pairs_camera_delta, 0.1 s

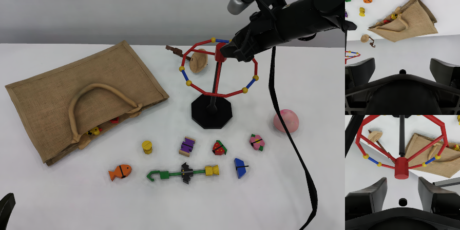R 127 -147 585, -50 4 86, -64 65 -40, 49. L -285 119 403, 9 -45 89, -99 -9 5, 99. Camera 698, -2 -54 -84

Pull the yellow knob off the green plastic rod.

R: position x=+5 y=+2 z=-4 rotation rx=-0.6 ry=+0.6 rz=-0.3 grip=+2 | L: position x=+0 y=+0 z=+0
